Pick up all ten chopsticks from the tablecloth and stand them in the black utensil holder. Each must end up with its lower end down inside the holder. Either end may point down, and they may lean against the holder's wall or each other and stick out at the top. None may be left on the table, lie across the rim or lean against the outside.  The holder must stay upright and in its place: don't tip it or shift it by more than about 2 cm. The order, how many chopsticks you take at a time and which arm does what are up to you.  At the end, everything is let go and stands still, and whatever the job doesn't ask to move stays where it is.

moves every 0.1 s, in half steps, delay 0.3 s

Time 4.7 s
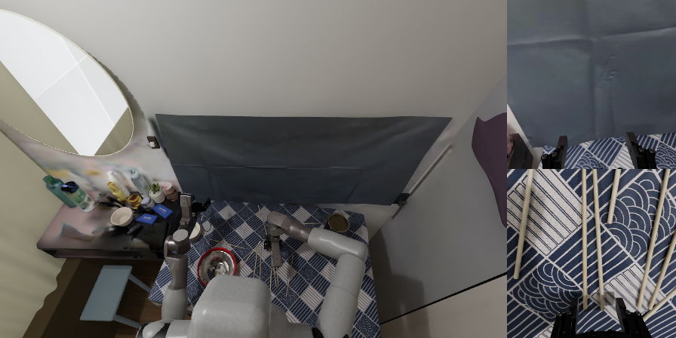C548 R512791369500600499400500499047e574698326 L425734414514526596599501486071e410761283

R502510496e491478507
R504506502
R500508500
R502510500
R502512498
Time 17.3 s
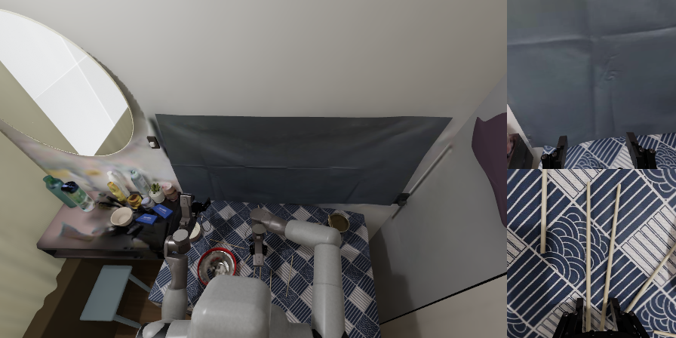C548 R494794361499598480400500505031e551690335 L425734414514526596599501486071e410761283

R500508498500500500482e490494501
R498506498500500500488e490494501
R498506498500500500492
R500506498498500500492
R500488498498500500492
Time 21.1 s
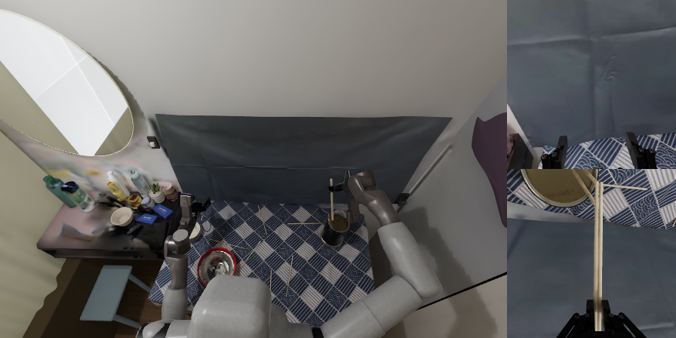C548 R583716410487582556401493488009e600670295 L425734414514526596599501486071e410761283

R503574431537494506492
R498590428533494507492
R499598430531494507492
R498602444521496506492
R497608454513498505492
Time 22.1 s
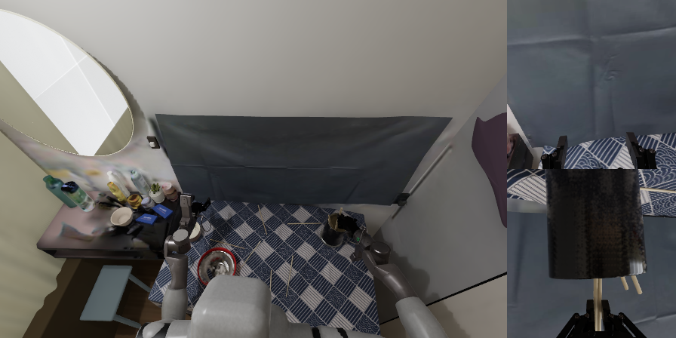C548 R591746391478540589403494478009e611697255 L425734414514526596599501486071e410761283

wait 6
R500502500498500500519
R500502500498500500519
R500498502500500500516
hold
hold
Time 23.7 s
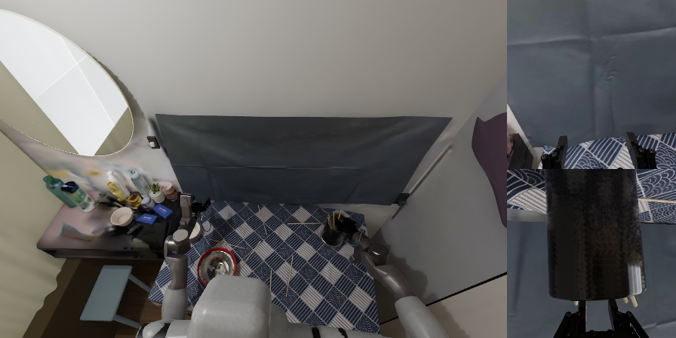C548 R591749391477541588403494478027e611697256 L425734414514526596599501486071e410761283

R451434473464512498500
R413460461458514499495
R399496455456514499495
R392542445456510499500
R398560449459508496500
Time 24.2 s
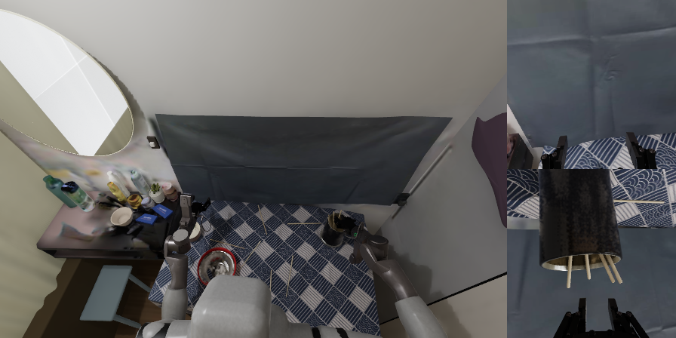C548 R586740386485559580401490488027e611697256 L425734414514526596599501486071e410761283

R404582446459508496500
R408590448461508496500
R414596449462508498500e482480594
R418600448462508498500e474492599
R420606448460510500500
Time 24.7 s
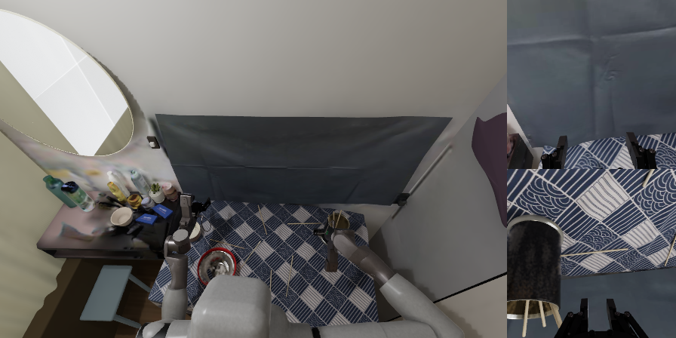C548 R563752374494584554401489505023e610688273 L425734414514526596599501486071e410761283

R424608450458510499500
R437604458457512497500
R446600464457512497500
R465574476466510498500
R482554486474508497500
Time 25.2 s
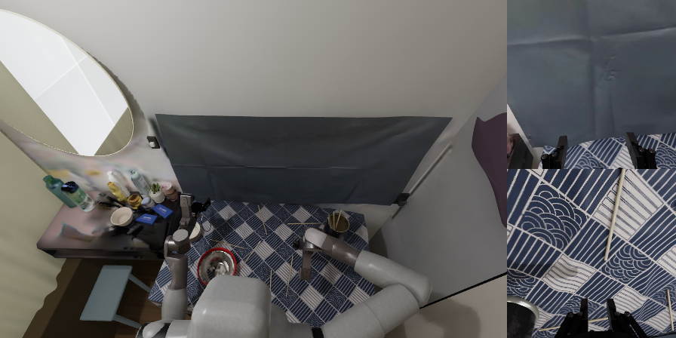C548 R543776362498597522402493519023e602685297 L425734414514526596599501486071e410761283

R495528494486504498500
R500512496
R504504498
R504502498
R502502498
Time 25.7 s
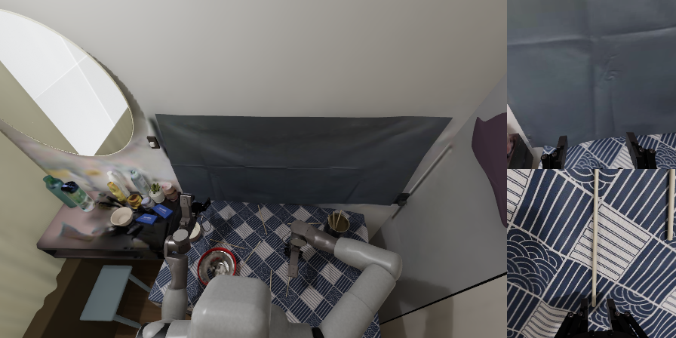C548 R536790358500600500404500526023e592688313 L425734414514526596599501486071e410761283

R502502496
hold
R502508498
R502512498
R502512500
R500512502
R500514502
R500514500
R500510500
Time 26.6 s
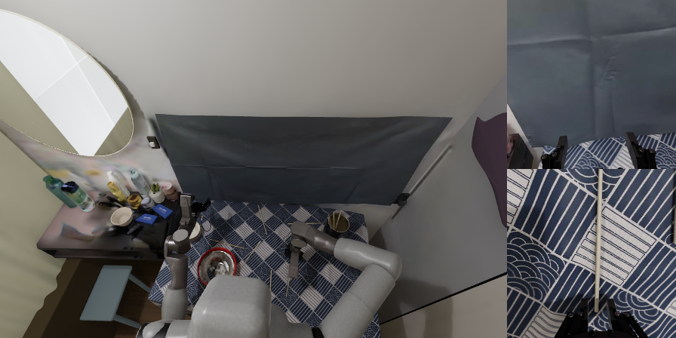C548 R536792357500600499404500526023e592688313 L425734414514526596599501486071e410761283

R500508502e494492505
R500508502e494492505
R500506504
R500500500
hold
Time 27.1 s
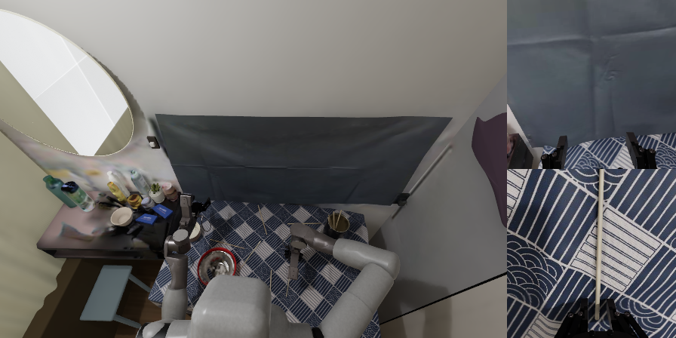C548 R536795357500600499404500526023e591689314 L425734414514526596599501486071e410761283

R500498500
hold
R500502500500500500489
R500506500500500500489
R500508500500500500481
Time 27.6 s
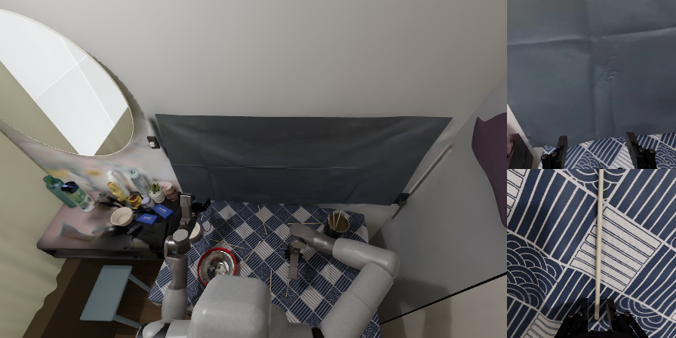C548 R536795357500600499404500527023e591688314 L425734414514526596599501486071e410761283

R500508502500500500487
R500506502500500500495
R500506502
R500488502
R502468502
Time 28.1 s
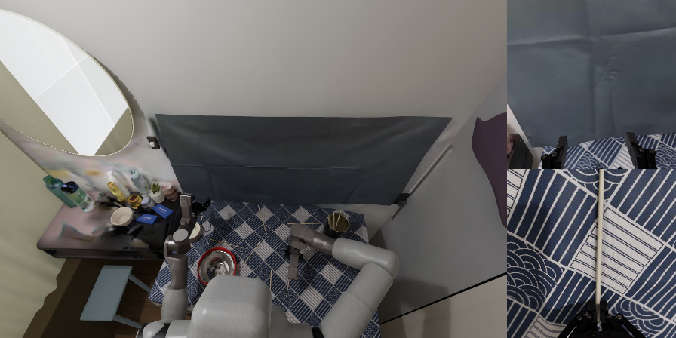C548 R536796357500600499404500526005e591689314 L425734414514526596599501486071e410761283

R509436509514492502496
R514416517527482505496
R524408522533478507496
R533406529535478506496
R522440518521490506496
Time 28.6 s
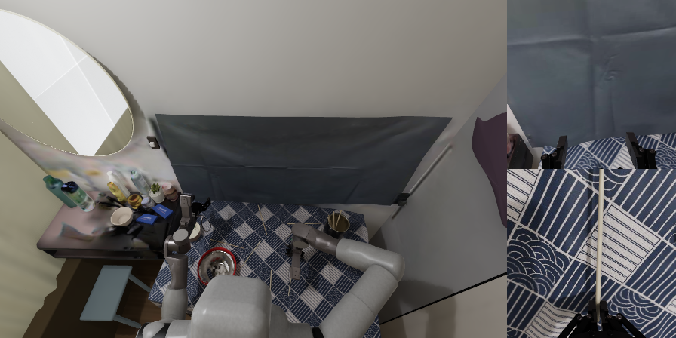C548 R538788357500600504403499522005e594686310 L425734414514526596599501486071e410761283

R505476508508498503496
R496494502
R498496502
R498496502
R498496502
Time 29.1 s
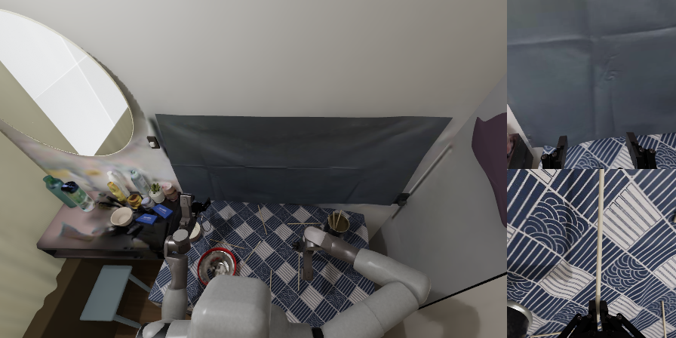C548 R543775361495598521401493511005e603683297 L425734414514526596599501486071e410761283

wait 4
R509480511508496501496
R520462522514490502496
R537432540523486506496
R546410555529484507496
R551394567533484507496
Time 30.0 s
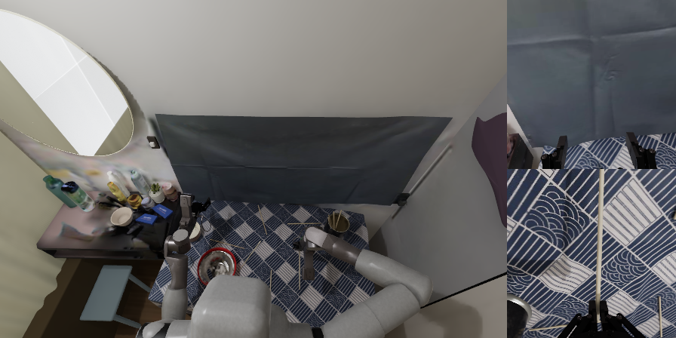C548 R544772362494597525401492507005e604683294 L425734414514526596599501486071e410761283

R554390571531484505496
R556390572529486505496
R558390574529486505496
R558390574529486505496
R558390574529486507496
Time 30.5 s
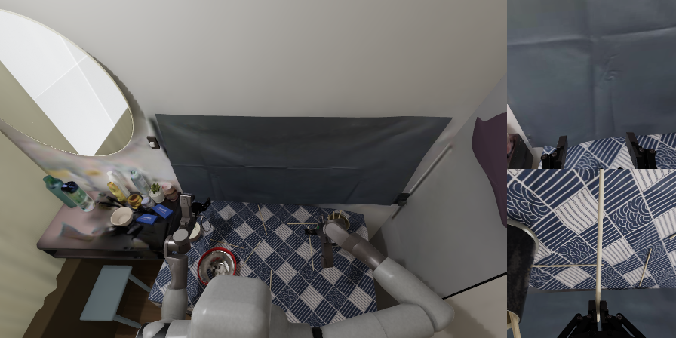C548 R555749377483587546402488487005e609684281 L425734414514526596599501486071e410761283

R558392574531484507496
R560394572531484505496
R562398570537480506496
R564402570543476507496
R559448542539478508496
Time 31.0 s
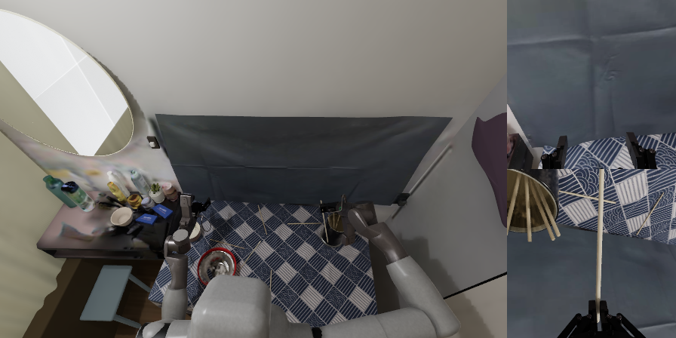C548 R568722395470572563406489468005e610684278 L425734414514526596599501486071e410761283

R546488517535480506496
R534542478531480505496
R527572453529482505496
R522594441525484505496
R520596444523484506496
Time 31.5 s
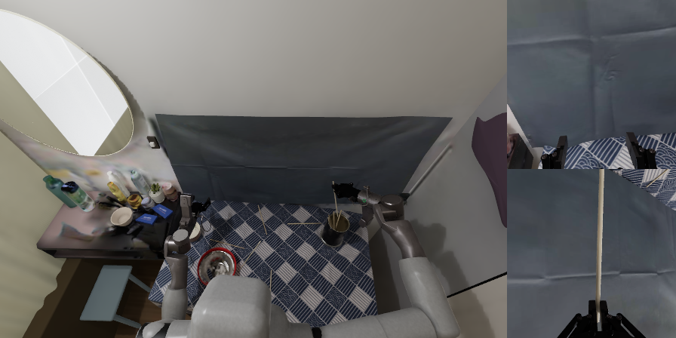C548 R579705405451543575416500445005e610685277 L425734414514526596599501486071e410761283

R518602446521484506496
R523606449521486506496
R522610461512490503496
R519614474504494500496
R509590489
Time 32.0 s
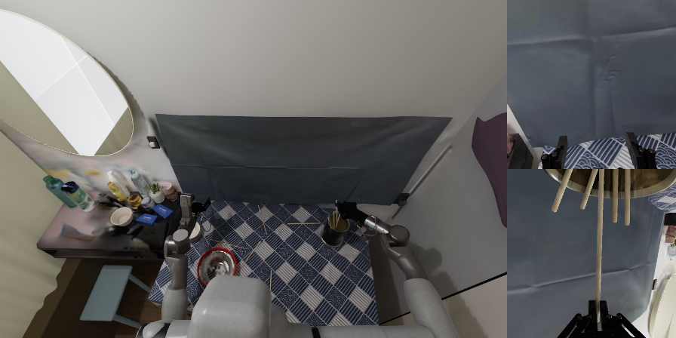C548 R583724392436520575426513434005e611692267 L425734414514526596599501486071e410761283

R508574495
R504538500e498514514
R502518498e500512502
R502506498
R502506498
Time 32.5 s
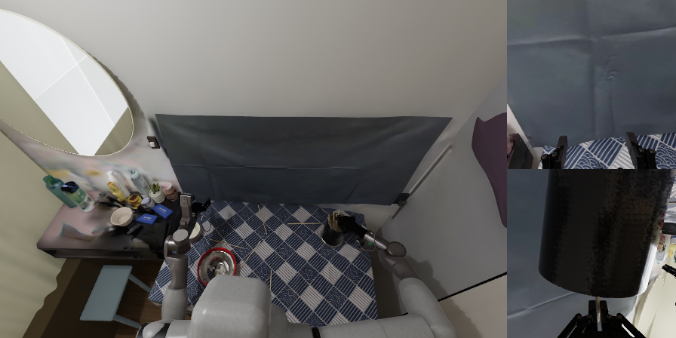C548 R586743388433516573429516431005e611693273 L425734414514526596599501486071e410761283

hold
hold
R502502500500500500518
R500502500500500500518
R500500500500500500514
hold
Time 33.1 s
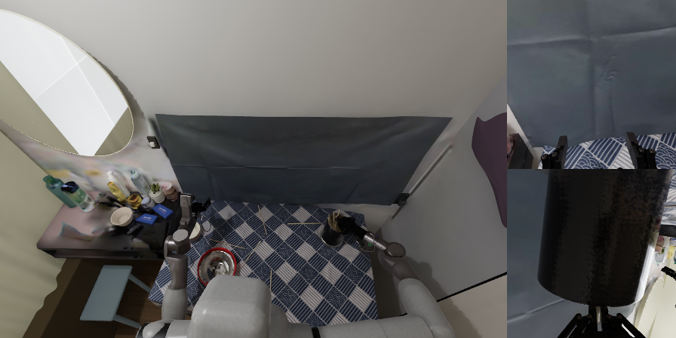C548 R586745388433516573429516431006e611694273 L425734414514526596599501486071e410761283

hold
hold
hold
R500476500
R500454500
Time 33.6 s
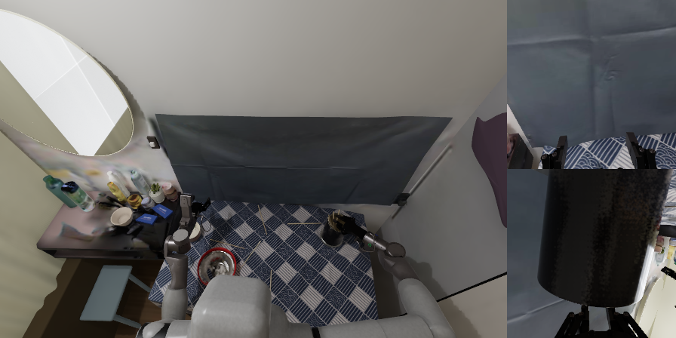C548 R586745388433516573429516431021e611694272 L425734414514526596599501486071e410761283

R479454488486510498500
R457472474467520491500
R427484456461524490500
R410494449461526490500
R393518439461522490500
R389530437463520490500
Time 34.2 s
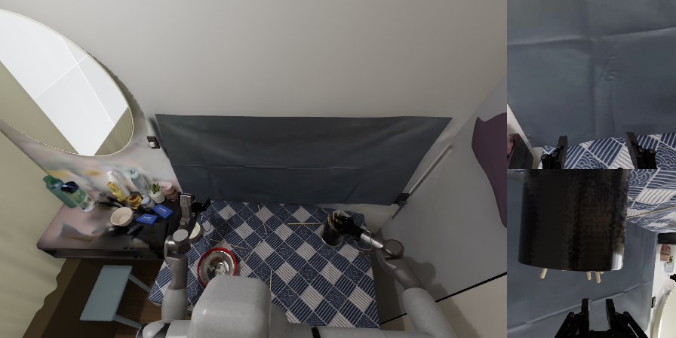C548 R581741384443534575422506437021e611693261 L425734414514526596599501486071e410761283

R388544436463520492500
R390548435463518492500
R391556437463516492500
R393560439465516492500
R393564437465516492500
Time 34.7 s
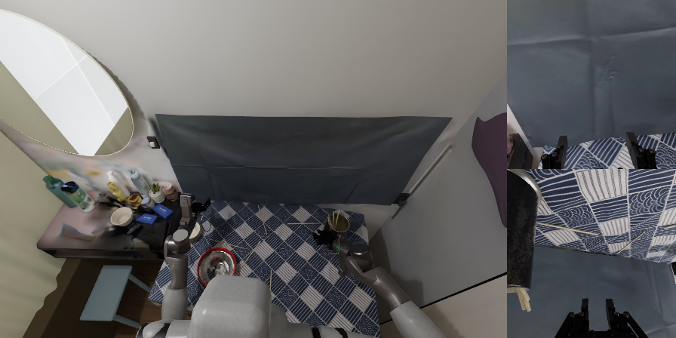C548 R558750370465565568409494458021e610694254 L425734414514526596599501486071e410761283

R394568435463514492500
R397572437461514490500
R401576440461516490500e451526658
R405580442457520491500e428538655
R405584440453524491500
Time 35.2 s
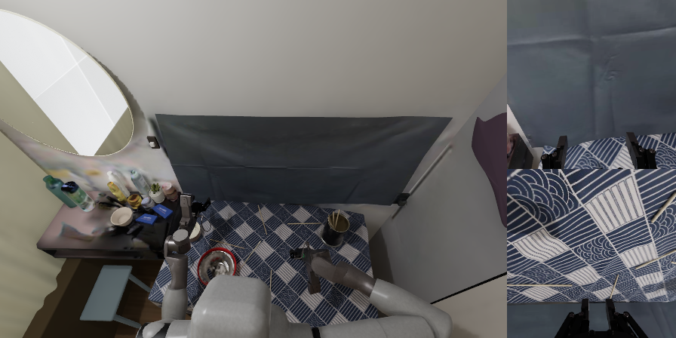C548 R533765355481586548403490480021e609692278 L425734414514526596599501486071e410761283

R425574456457522489500
R438566466459520490500
R464550482469516493500e434498563
R479534492477512494500e451482546
R496514504491508495500
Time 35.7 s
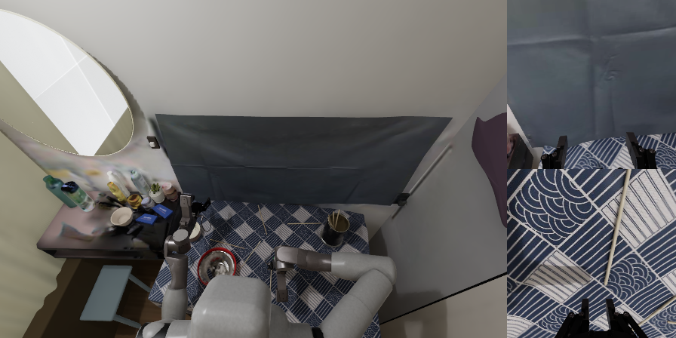C548 R513784341496599513400496503021e592698312 L425734414514526596599501486071e410761283

R499504506
hold
hold
hold
R500506504
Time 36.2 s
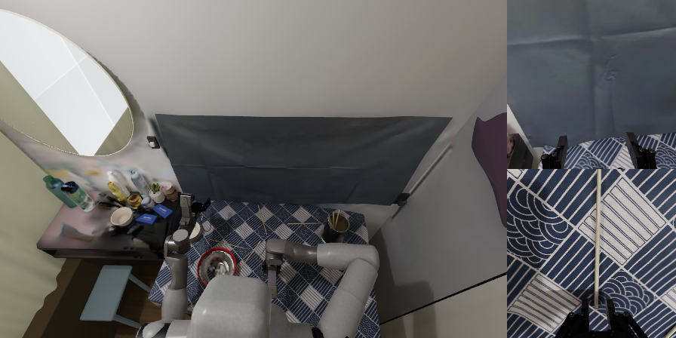C548 R509790339500600500401500511021e583697321 L425734414514526596599501486071e410761283

R500512504
R500512502e489478511
R500514500498498500500e485470514
R505512508
R505510506
R500510502
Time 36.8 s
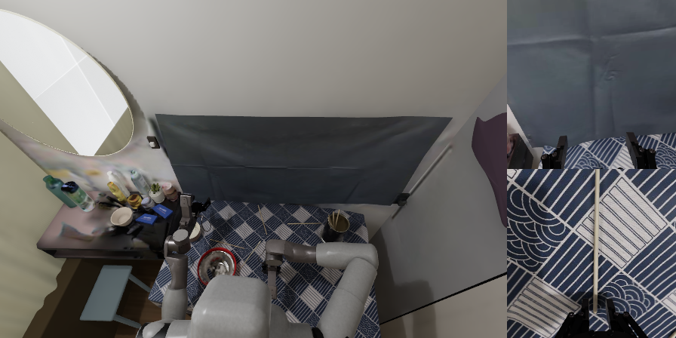C548 R508792339499600500401499511021e582696321 L425734414514526596599501486071e410761283

R500510500e487480509
R500510500e485476510
R505506506
R502506504
R500508502
